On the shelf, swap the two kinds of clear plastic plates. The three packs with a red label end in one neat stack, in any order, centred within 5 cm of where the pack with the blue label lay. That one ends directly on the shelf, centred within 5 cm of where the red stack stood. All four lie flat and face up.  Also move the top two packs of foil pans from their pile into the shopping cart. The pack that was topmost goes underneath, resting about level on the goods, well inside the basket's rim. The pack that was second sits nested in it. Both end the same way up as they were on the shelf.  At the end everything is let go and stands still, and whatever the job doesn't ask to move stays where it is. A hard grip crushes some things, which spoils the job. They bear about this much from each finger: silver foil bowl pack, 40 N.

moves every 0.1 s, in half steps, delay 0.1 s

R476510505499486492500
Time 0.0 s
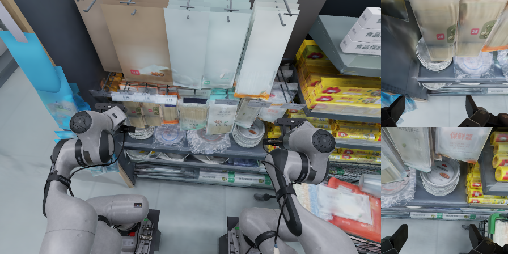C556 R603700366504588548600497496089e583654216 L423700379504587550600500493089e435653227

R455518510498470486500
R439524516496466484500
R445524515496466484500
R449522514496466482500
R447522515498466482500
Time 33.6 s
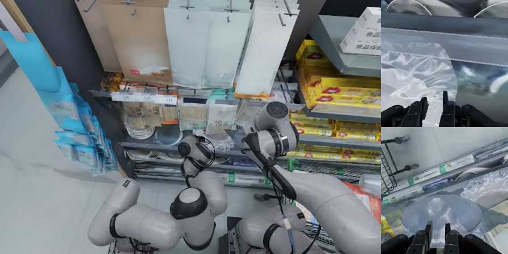C556 R584712376511596524409500541022e597634242 L518780416522577559402517514034e507676278

L508488471486528516540
L504486471486528516533
L506486471484526516525e475450509
L507486475484524516515e475454511
L505486479487520512506
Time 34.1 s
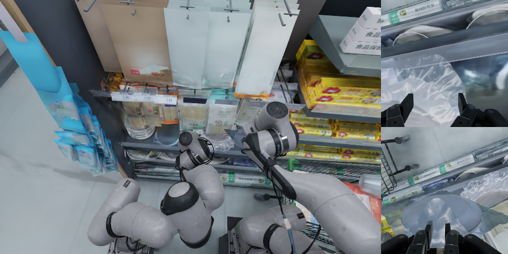C556 R584712376511596524409500541022e597634242 L520777410522587545406506535073e503666279

L502492484491516509500
L501498490495510507500
L503494490495508507500
L501492490493510507500
L504490485493514507500
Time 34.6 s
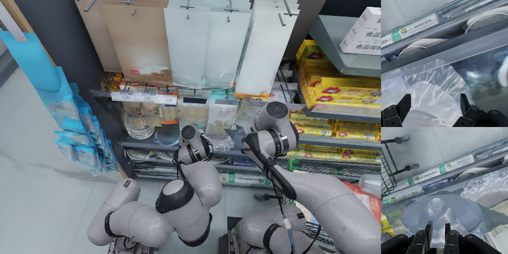C556 R584712376511596524409500541022e597634242 L521776406520591536411501545075e500662280

L504490487493514507500
L503494492495508505500
L501496496
hold
hold
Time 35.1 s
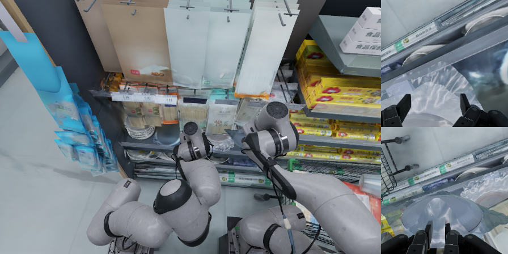C556 R584712376511596524409500541022e597634242 L521774404518593531414500552075e499660280

hold
hold
hold
hold
hold
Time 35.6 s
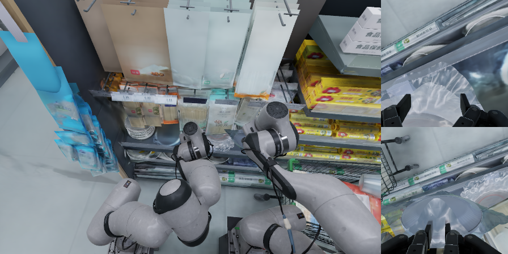C556 R584712376511596524409500541022e597634242 L521774404519593531414500552075e499660280

hold
hold
hold
hold
hold
hold
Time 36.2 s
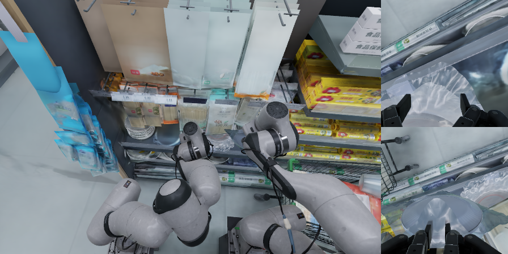C556 R584712376511596524409500541022e597634242 L521774404519593531414500552075e499660280

hold
hold
hold
hold
hold
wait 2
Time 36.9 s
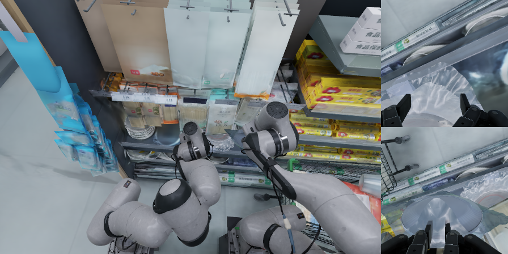C556 R584712376511596524409500541022e597634242 L521774404519593531414500552075e499660280

hold
hold
hold
hold
hold
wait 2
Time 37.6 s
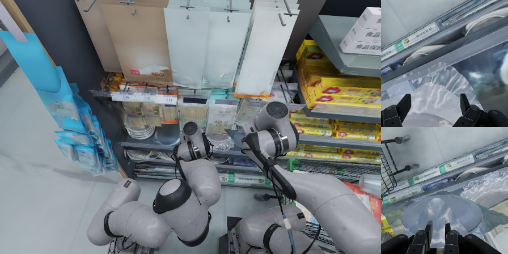C556 R584712376511596524409500541022e597634242 L521774404519593531414500552075e499660280

hold
hold
hold
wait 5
L511526511498500502486
L523552521494500503486
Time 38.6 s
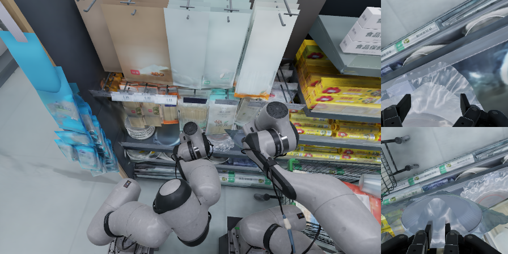C556 R584712376511596524409500541022e597634242 L522774404519593531415500552074e500661280

L519550526494498503489
L517542524496498502500
L520532514498498502500
L520538512496498502500
L510532515
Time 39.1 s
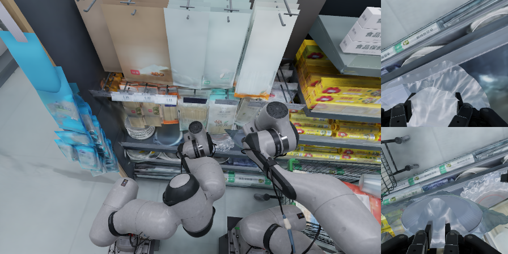C556 R584712376511596524409500541022e597634242 L527785409516595527414500551061e505668287

L505522511
L505518505
L504522503
L505516505
L503512506
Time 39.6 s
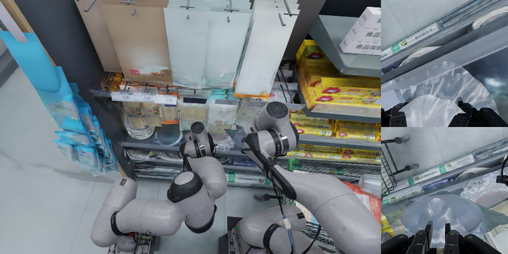C556 R584712376511596524409500541022e597634242 L528791411516595526414500551061e507673290

L502512504
L500516504
L503518506
L502512504
L502506504
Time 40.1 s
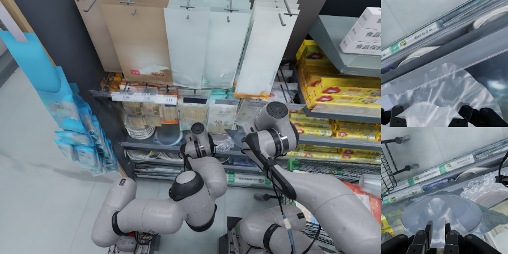C556 R584712376511596524409500541022e597634242 L528794411516595526414500551061e508675292

hold
L500500502500500500460
L500500502500500500460
L500502502500500500460
L500502500500500500460
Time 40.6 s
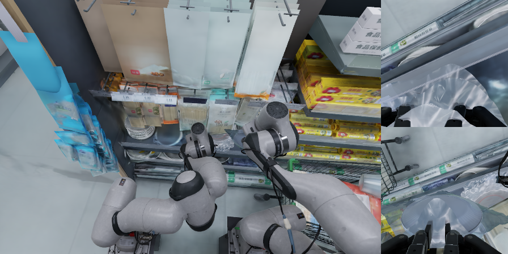C556 R584712376511596524409500541022e597634242 L529794412516595526414500551039e508676292

L500502500500500500461
L500500500500500500471
L500500498500500500478
L500500498500500500478
L500500498500500500478
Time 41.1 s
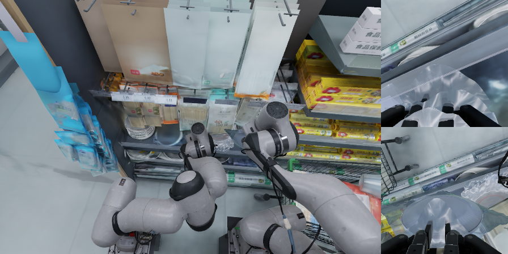C556 R584712376511596524409500541022e597634242 L529794412516595526414500551022e508676292

hold
hold
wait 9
L470500502500494500490
L440500503500488500490
L422500502500486500490
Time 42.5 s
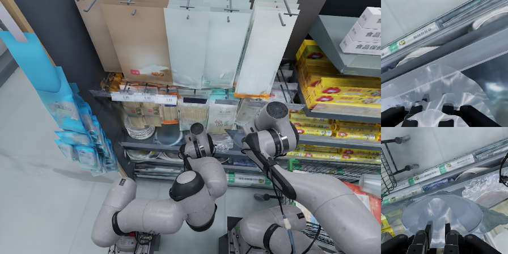C556 R584712376511596524409500541022e597634242 L523794412514595527412500547022e508675292

L429498499500488500490
L430498501502486500490
L428498503502486500490
L428500503500488500490
L430498505498490500490
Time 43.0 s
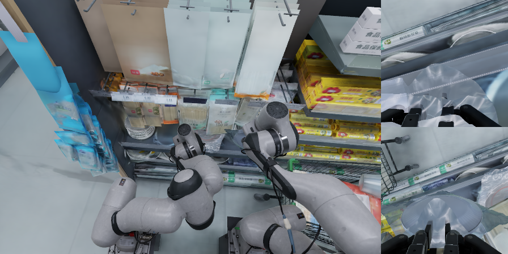C556 R584712376511596524409500541022e597634242 L506794412511595529407500537022e507673293

L460498505498494500490
L460498503496494500490e499500508
L448498502496492500490
L450498502496494500490
L452498504496496500490
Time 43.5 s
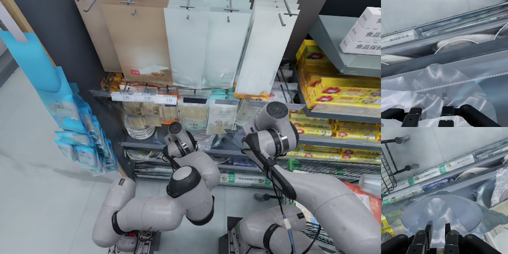C556 R584712376511596524409500541022e597634242 L490794413508596527405500530022e506672296

L450498504496494500490
L452500500496494500490
L450500502496494500490
L448498504496492500490
L456498501496494502490
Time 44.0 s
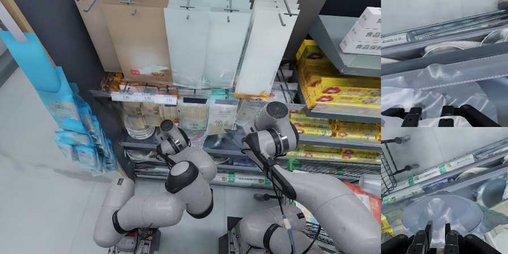C556 R584712376511596524409500541022e597634242 L479794413506597525403500525022e505671300

L452498502496498500490
L450498502496498500490
L427500499
L432498502496496500490
L462498503e498502516
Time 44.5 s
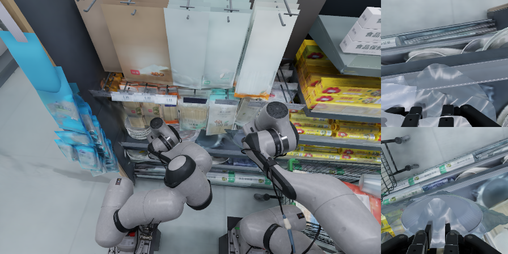C556 R584712376511596524409500541022e597634242 L464794414504598522402500522022e504671306

L474500499
L472500500
L466500500
L472498503
L482500502
